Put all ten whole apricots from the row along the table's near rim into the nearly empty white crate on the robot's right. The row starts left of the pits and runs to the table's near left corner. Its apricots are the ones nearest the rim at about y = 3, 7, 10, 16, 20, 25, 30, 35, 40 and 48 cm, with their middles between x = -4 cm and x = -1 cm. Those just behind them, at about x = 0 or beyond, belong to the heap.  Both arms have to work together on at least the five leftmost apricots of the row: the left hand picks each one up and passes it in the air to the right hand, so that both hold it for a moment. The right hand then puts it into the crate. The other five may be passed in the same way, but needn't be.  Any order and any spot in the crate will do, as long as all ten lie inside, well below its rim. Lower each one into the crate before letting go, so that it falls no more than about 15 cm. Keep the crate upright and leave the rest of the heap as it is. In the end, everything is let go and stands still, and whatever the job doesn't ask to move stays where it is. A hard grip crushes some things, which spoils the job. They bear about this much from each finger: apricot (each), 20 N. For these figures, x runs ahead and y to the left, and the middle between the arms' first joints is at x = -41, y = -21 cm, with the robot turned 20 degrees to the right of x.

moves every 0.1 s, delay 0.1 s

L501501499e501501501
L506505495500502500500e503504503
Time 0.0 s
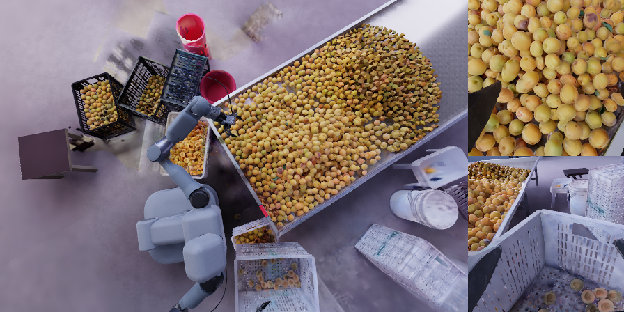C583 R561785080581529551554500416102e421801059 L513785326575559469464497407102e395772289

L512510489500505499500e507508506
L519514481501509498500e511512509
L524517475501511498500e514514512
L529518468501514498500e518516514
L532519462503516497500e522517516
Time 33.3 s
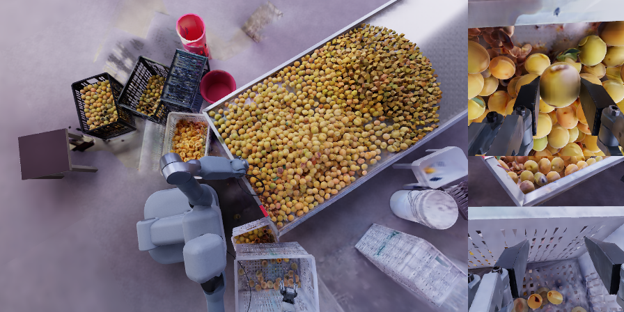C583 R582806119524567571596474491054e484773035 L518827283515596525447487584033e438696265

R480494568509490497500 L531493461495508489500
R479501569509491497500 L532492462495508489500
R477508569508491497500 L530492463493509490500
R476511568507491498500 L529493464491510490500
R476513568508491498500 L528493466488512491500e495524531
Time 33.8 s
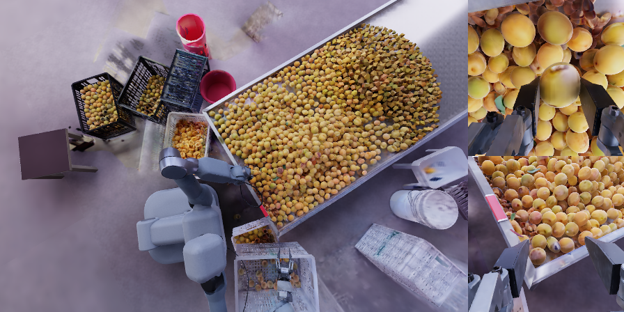C583 R575802155518551584594467500054e493768037 L534823263536593510460506591033e434701273

R477515568508491498500 L527493467486513492500e497529536
R476517567508491498500 L529491470485512492500
R476516567509491498500 L528492470485511493500
R476517566509491498500 L527493471485511493500
R477517566508491498500 L527493471486512492500
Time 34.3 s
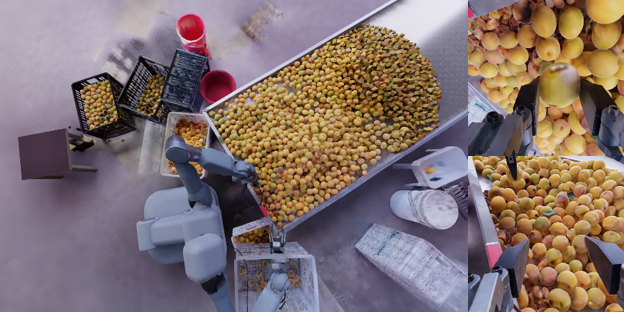C583 R566808191507535593591460508054e513762045 L548820245547585477484534593033e435715289

R479515560507492498500 L525494474487511493500
R483512553507493498500 L522494476488510494500
R490508536505495499500 L516496485491507496500e517509509
R494506522503497499500 L510498491495504498500e514496500
R500502510 L505500498
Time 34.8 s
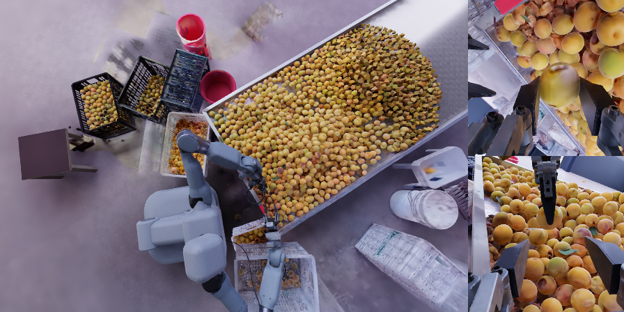C583 R558813217497524597588456514054e536762061 L558817233549573452504553585033e443728300

R499501503
hold
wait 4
R499502508
R497503515
R495506524
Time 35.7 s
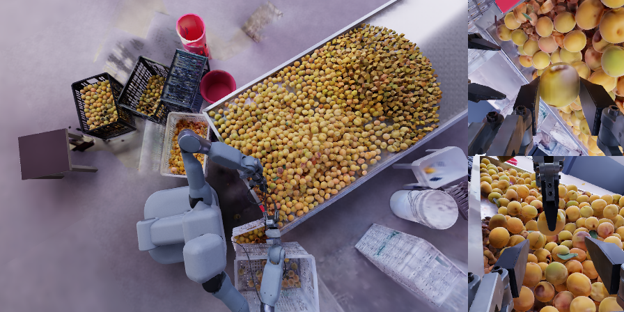C583 R557814221496522597588455514054e539763065 L559817232549572451505553584033e444727300

R496507529
R496507528
R498506525
R500505519500500500495
R500504515500500500495
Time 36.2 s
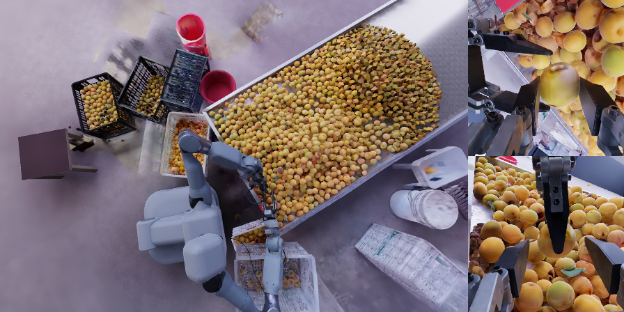C583 R556817234496522597588455514053e547765075 L559817232549572451505553584033e444727300

R501503509500500500492
R500502505500500500492
R501501502500501500492
R500500501500500500492
R499500500499500501492
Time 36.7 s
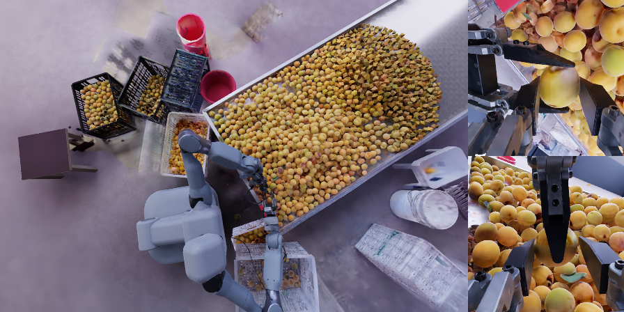C583 R556818237497522597588455513042e549766078 L559817233549572451505553584033e444727300

R499500500499500500492
R499500500500500500492
R499500500500500500495
R500500500500500500495
R500500500500500500506
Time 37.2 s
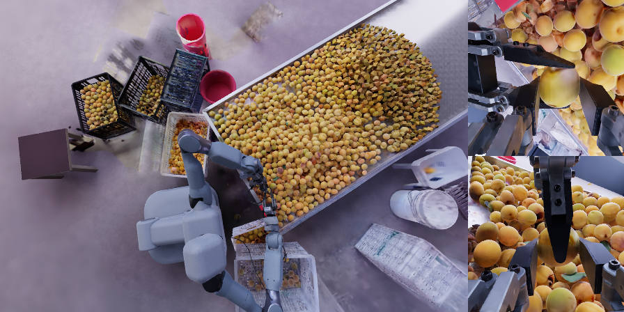C583 R556818237497523597588455514037e549766078 L559817233549572451505553584033e444727300

hold
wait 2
L499501500499500500527
L499501500499500500527
L500500500500500500519
L501499500500500500505
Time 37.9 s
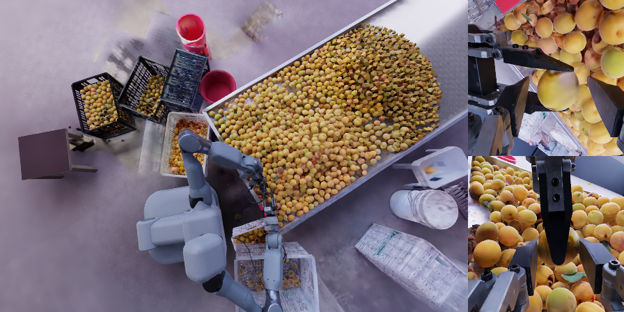C583 R556818237497523597588455514037e549766078 L559817233549572451505554584056e444728300

hold
hold
hold
L496495505502500501500
L493489509504500501500
R501498490499501501500 L486482520508500502500
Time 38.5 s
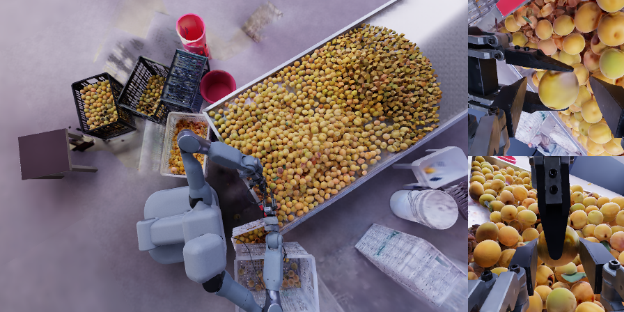C583 R556818237497523597588455514037e548766077 L557816234548574452505552585059e443726298

R502495479498503501500 L476481528511500504500e474461465
R504491458495506502500 L474491535513500503500e475462463
R503487442493508503500 L472505539513500504500
R506485436493509503500 L470513537511500505500
R505485436493509503500 L472513536511500504500e485483477
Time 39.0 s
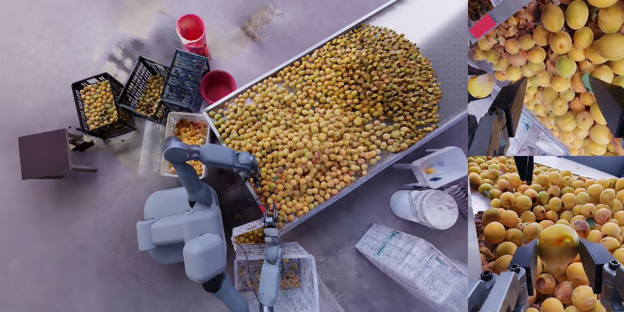C583 R559814217506531595591459507037e534763061 L545813250542585468503534594059e432713286

R508486436493510502500 L472513535511500504500e489478472
R508485436494510502500 L471514537512499504500
R508486436494510503500 L471514536510499505500
R510485436493510503500 L471514535509500506500e500483478
R511484436493509502500 L471514536506500510500e516478480
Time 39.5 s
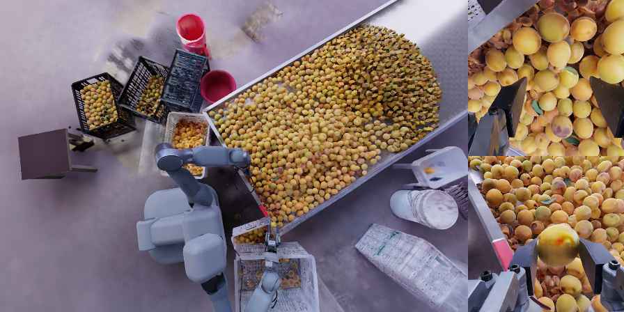C583 R563809182520544587594466495037e501766040 L531820270535593487502514599059e427707277

R512483435494510502500 L469515538503500515500
R514487434494511502500 L471514539501499516500
R515490433493511502500 L474514539501499516500e540487498
R514496433493511503500 L473514539501499516500e551483492
R514500432494511502500 L471514541502499517500
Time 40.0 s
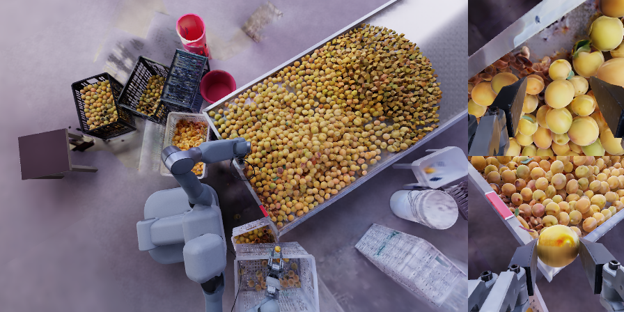C583 R568805148532557576594470484037e476777035 L515828288509599491500509600059e440700273

R513507432494511502500 L474513538502499515500
R513511433493512503500 L478512533502499513500e547497498
R511516440494511504500 L483509523501500510500e544495491
R509517447495509503500 L488505516501500507500
R505514463496506502500 L495502508501500503500
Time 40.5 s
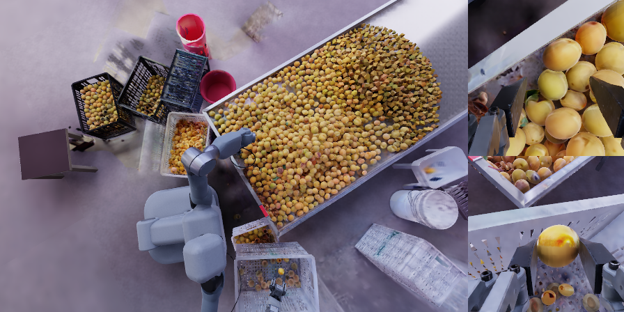C583 R573810114542567561591471470037e463783036 L504833303486599494498506600059e461697271

R503508477498504502500e492493500 L499501503e522494485
R501504490e496492500 Le520494485
R501502495 L496500501
hold
hold
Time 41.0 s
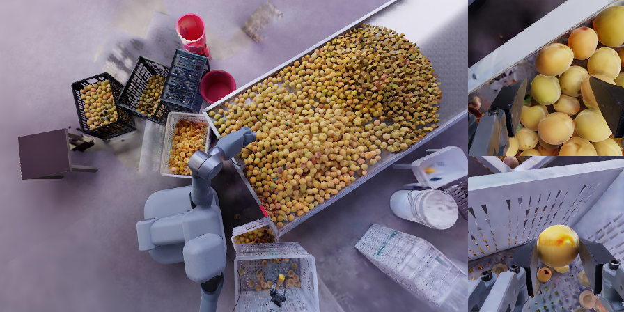C583 R574814106543570557590472466037e460782036 L503834305484599495498505600059e468696268

hold
hold
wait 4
R500505500 L499504500500500500495
R500510500498500501500 L498508500500500500495
R499522500496500502500 L496514499500500500492e523501493
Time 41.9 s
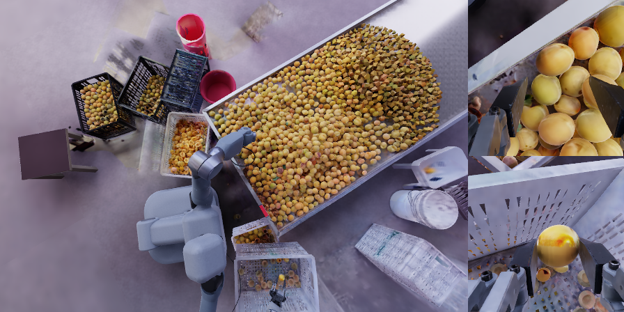C583 R574815106543570557590472466037e460781036 L503834305485599495498505600057e469696268

R499530501496499503500 L495518497499499500495e531501490
R498534502496499504500 L491516499
R499534501495500504500 L493515500
R498534501495500504500 L497514499e519504497
R497535502495499504500 L497513498e523504494
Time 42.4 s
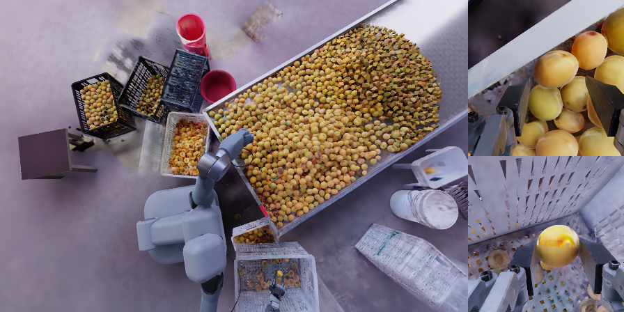C583 R575829105540576551591474468037e462779036 L502842304486599494497506600051e477697266

R498535502495499504500 L494511500
R498534502495500504500 L496511500
R498534501495500504500 L498510499
R497535501495499504500 L498509498e511504499
R498535500495500504500 L499509498e512504498
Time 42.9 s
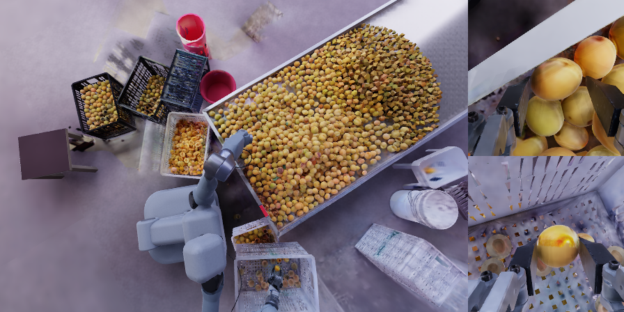C583 R574847105535583544593477471037e467776035 L501847303485599494497506600051e483699266

R498534500495500504500 L496508500
R498531500496500503500 L497507500
R499529499496500503500 L498506499
R498521499497500503500e513493500 L498505499
R499513499 L498504498
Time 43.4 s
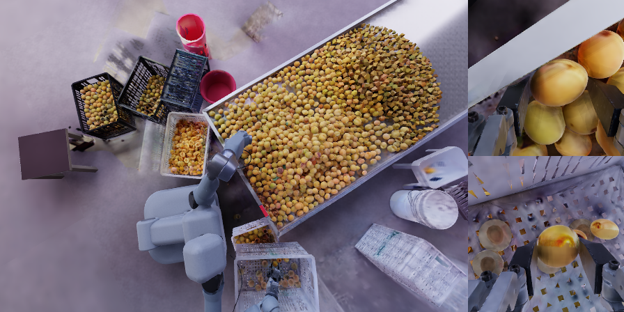C583 R573862105530588538594480472037e475773034 L501850304485599494497505600051e486701266

R500506499499500500530 L498503498500500501495
R500502500499500500530 L498502498500500501495
R499501501500499500521 L498501498500501501492
R499500501500499500505 L498501499500501501492
L498501499500500500495
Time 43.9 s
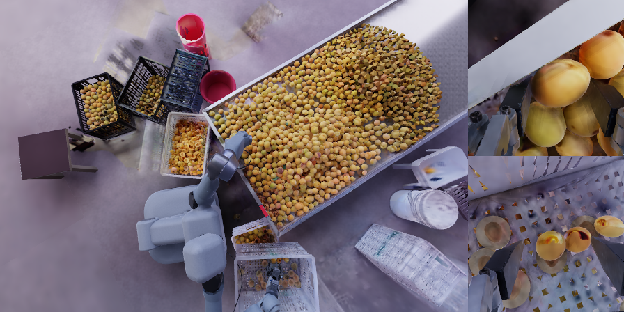C583 R574864105529588537594480473065e477772034 L500850303485599494498505600048e486701266

L498501499500500500495
L498501499500500500506
L498501499
L498501499
L498501499
L498501499
L498501499
L498500499
L498500499
L498501499
L498501499
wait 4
R500489501501499500495 L499497499
R500478501503498499495 L499493499
R503454500506495497500 L498485499
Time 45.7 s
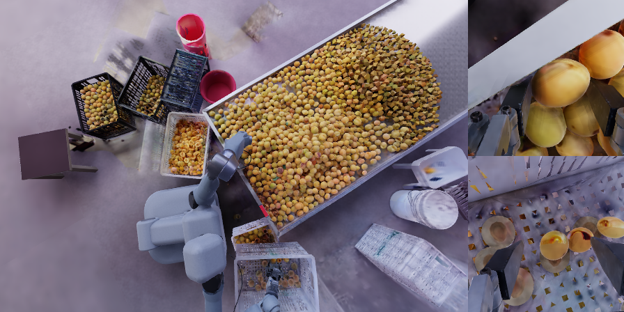C583 R573862105528588538595481474063e476772034 L501850303485599495498505600048e486700266

R502438499509493496500 L498479499
R507429498509494494500 L501472501499500499500
R506429497509494495500 L503467502499499497500
R505428502510493495500 L511461497499499493500
R505429504510493495500 L521456492499499488500
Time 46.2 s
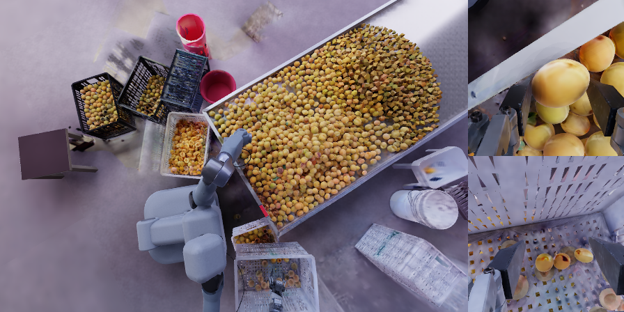C583 R572830107526579555596479484061e470775035 L500838302488599492497508600048e480695260

R501438522511492495500 L530467480498499487500
R499445537511492495500 L534480470498499488500
R494464553511491495500 L535488462498501489500
R492478563511490495500 L536490461498501489500e472494493
R488494567510490496500 L535492460498501489500e470496499
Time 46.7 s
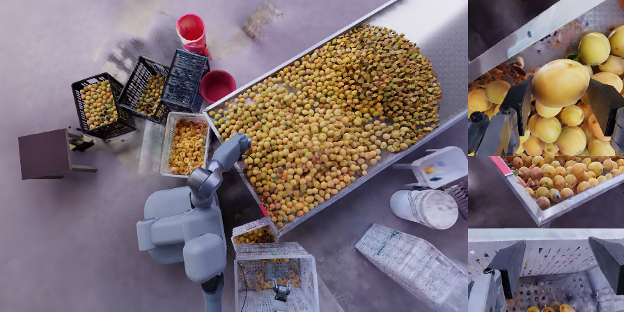C583 R572803126523563574596473494061e477775035 L515826288508599488497513599048e468688250

R488499568509491496500 L536491459498501488500
R486506568508492498500 L535491459497500489500
R485510569508492498500 L534491460496500490500e482500504
R485514568508492498500 L534491461493500490500e483504516
R485516567509492498500 L536490459489500490500
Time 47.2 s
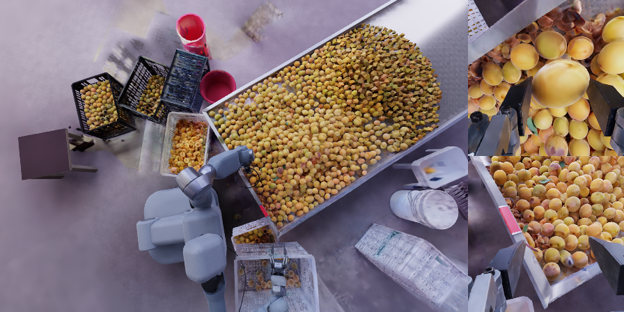C583 R567803162515548586594466502061e491770037 L531823267526595481498520598048e458688251

R485516567509491498500 L536491461488500490500
R485516566509491498500 L535492461488500491500
R487516566509492498500 L534492460488499491500
R488517565509492498500 L534492460488499491500e503513528
R490515559508493498500 L530493464489500492500e504514530
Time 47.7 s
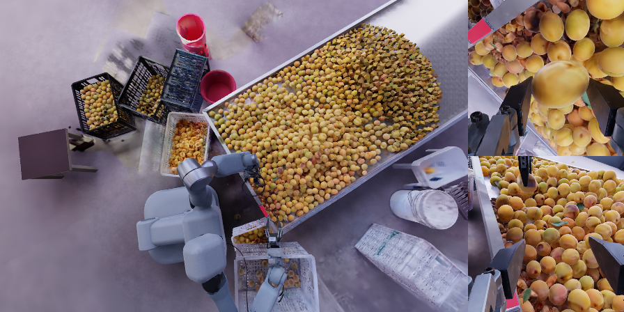C583 R561809198503532595591459511061e517766047 L548819245541583461501542591048e458691260

R492514553507494498500 L529492467490500492500
R497510536505496499500e531512527 L521494477494500494500
R500506522503498500500 L513497486496500496500
R504502510 L508497494
R502500503 L504498499
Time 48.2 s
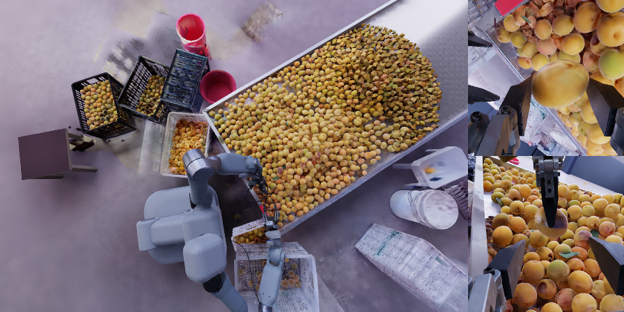C583 R557814218496523597588455515061e535770060 L558817233549572451505554584048e461696269

R503500500 L504497500
R503500500 L504497501
R503500499 L504497501
R503500499 L503497501
L503498501
L503498501
L502499501
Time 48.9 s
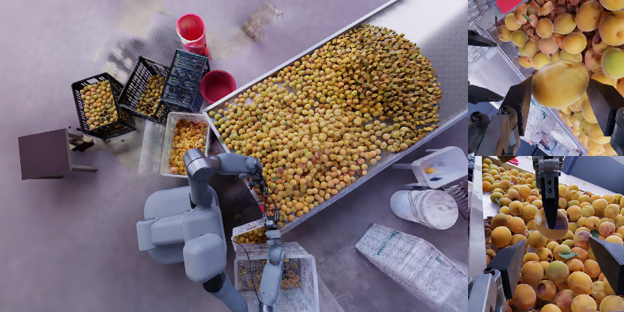C583 R557814219496523597588455514061e536770061 L558817232549572451505554584048e462696270

hold
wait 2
R499502508
R499504515
R497507524
R498508529
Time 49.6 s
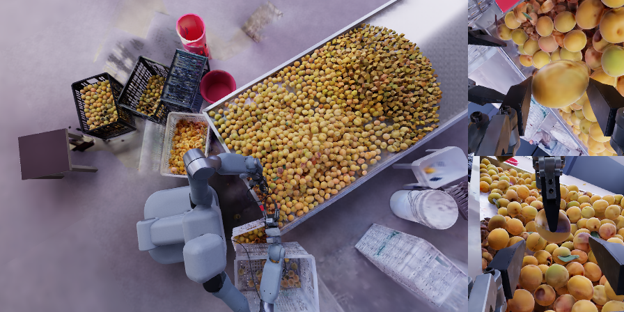C583 R558815223496522597588455514061e539771064 L559817233549572451505554584048e462696270

R496508528e520496526
R497507525e517494525
R499505519499500500495
R500504514499500500495
R500502508500500500492
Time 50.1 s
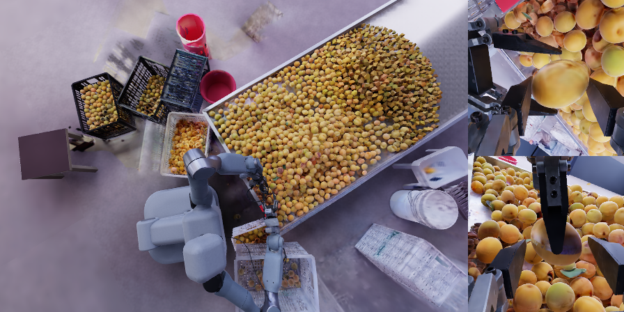C583 R557818235496523597588455514059e547771075 L559817233549572451505554584048e462696270

R499502505500500500492
R499501502500500500492e502495504
R499501501500500500492e502494503
R500500500500500500492
R500500501500500500492
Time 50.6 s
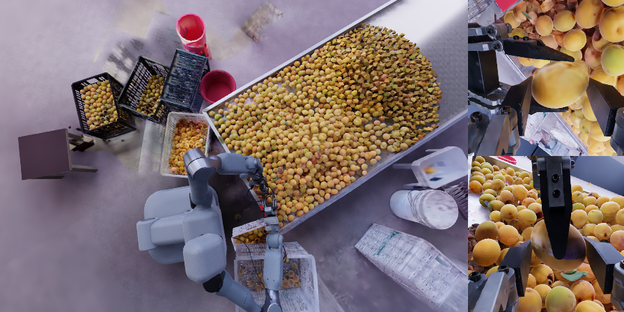C583 R556818237496522597588455514047e549770077 L559817233550572451505554584048e462696270

R501500501499500500492
R501500500499500500495
R500499500500500499495
R500500500500500499506
hold
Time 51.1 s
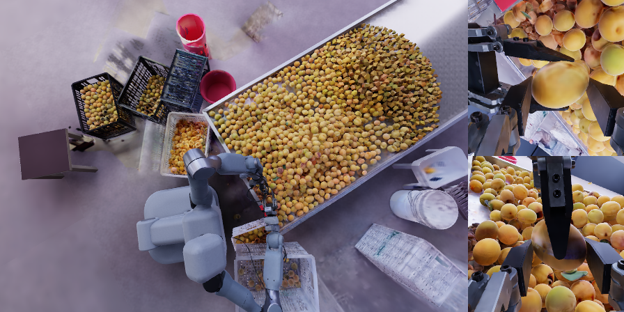C583 R556819237496523597588455514045e549769078 L559817233550572451505553584048e462696270

hold
hold
L499500499500500501515
L499500499500500501515
L501499500500500500511
hold
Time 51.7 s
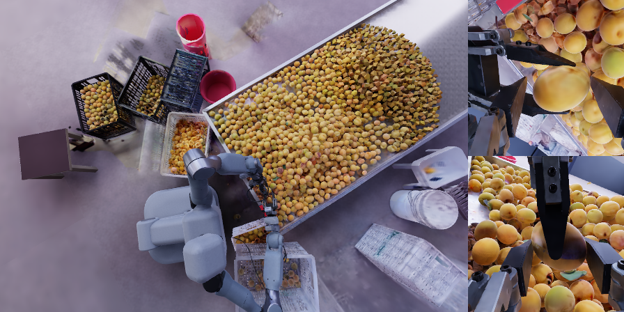C583 R557818237497523597588455514045e549769078 L558817232549572451505554584060e462696269

hold
hold
hold
L496494505502499501500
L492489509504498502500
R501497490499501501500 L483483522508494504500
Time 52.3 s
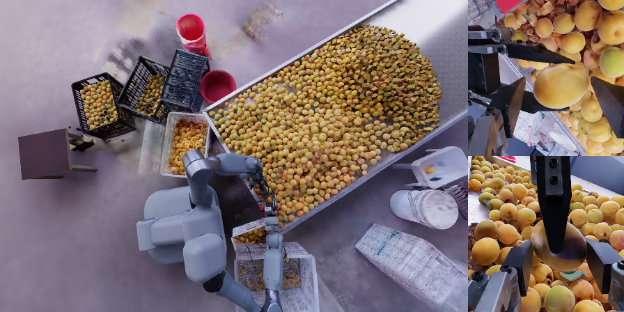C583 R557818237497523597588455514045e548769076 L558815234548574452504553585062e459695267

R502495479498503502500 L474481531512491507500
R503490458496507502500 L470492537513491507500
R501488443494508503500 L468506539512491506500e473495480
R499484437493509503500 L466514540511491507495e478499488
R498485437493509503500 L467513537511491507495
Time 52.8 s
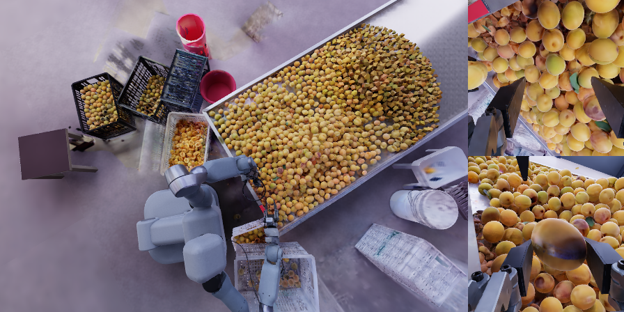C583 R560815217506530595591459507045e534765060 L544813251544587476485533593061e446689252

R498484437494509503500 L467513538511491507492
R500485436493510503500 L466514538511491508494e487500493
R500484436493509503500 L466515539511491508500e488502500
R501483437494509502500 L468514536509492507500
R504483437494510502500 L466514536507493510500
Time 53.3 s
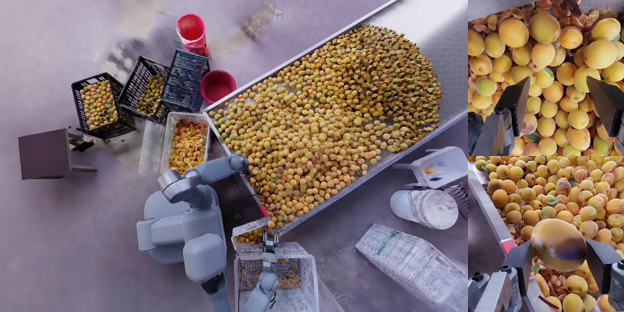C583 R560809182520544587594466496045e499767039 L528820272534594502468510594053e441688247

R504484437494510502500 L466514538505493513500
R505486435494511502500 L467514540505492514500e516501513
R505490434493511502500 L468514542505492513500e518502515
R506495433493511502500 L469514539503493512500
R507500433493511502500 L467514540504493513500
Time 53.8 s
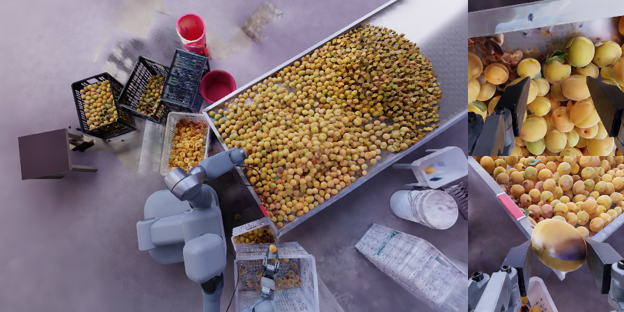C583 R560804147532557576594469483045e469779035 L511827292511598514456492589053e449688250

R507507434493511503500 L470513537504494512500
R506512434494511503500 L472512533504494512500
R505515440494510503500 L480509524503495508500e528503504
R505517447495509503500e475492505 L488506514501497505500
R503513464497506502500e482489503 L493502507
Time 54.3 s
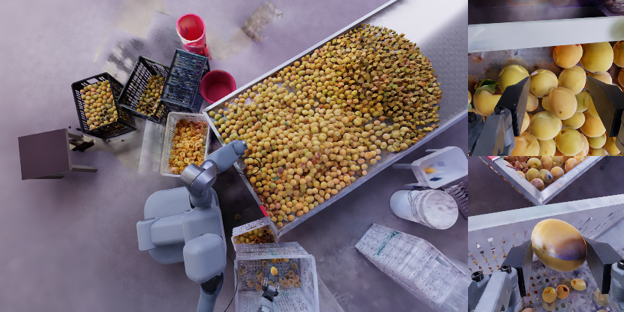C583 R563810114542567561591471470045e453785038 L498833307491597521450478584053e462689254

R501510476497505502500 L497500503
R500504490 Le507499495
R500501497 Le507499495
L498500502
hold
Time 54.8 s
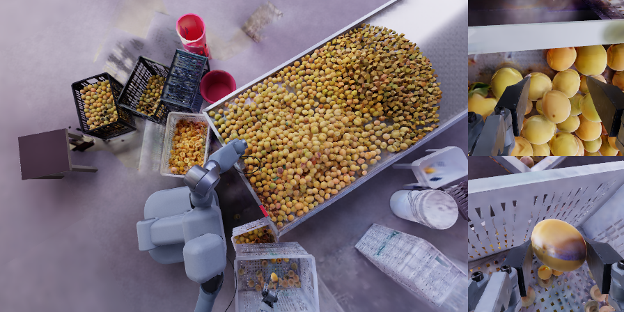C583 R563813106544570557590471466045e448782039 L497833309490597521450477583053e466689253

hold
hold
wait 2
R500505500 L500503501501496500495
R500510500499500501500 L499506501503491500495
R500520500497500502500 L497510503504485502492
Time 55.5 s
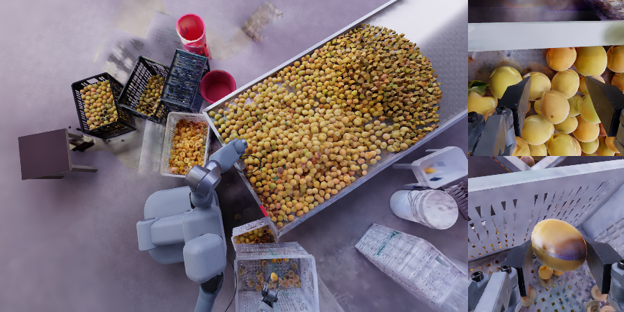C583 R563814106543570556590472466045e448782039 L498834309489597521446476581051e469689252

R500526501496499502500 L495514502504480503492
R498529502496499503500e502487498 L496515503505479502494
R498530501496500503500e503487498 L497514503506480502500e521509508
R498531501496500503500 L496512503505483503500e510508515
R498530502496499503500 L500512500502485501500
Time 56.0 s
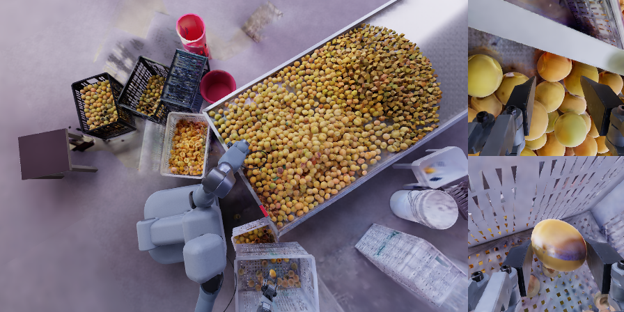C583 R563827105540576551591473468045e449778038 L495840311478595524421468553042e483693251

R499530503496499503500 L500511502501492501500
R499530502496499503500 L498512503e495506519
R498530502496500504500 L498512501e488504522
R498530501496500503500 L500510499
R499530501496499503500 L500508500
